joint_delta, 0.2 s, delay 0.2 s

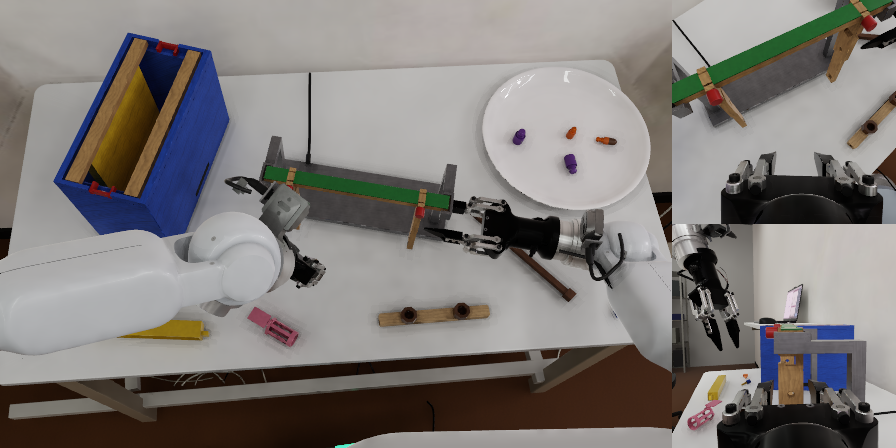R joints -22 52 -34 41 71 34 -78, 524 -135 156, 21 98 -1, 98 -21 0, 42. L joints -24 -45 75 -115 -115 41 -40, 447 61 182, 29 -25 -92, -65 -76 1, 46. Camera 108 26 1081, 40 -1 -91, -2 -100 0

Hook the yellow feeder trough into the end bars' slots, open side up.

R486501534499480494492500 L344486704521596500683499
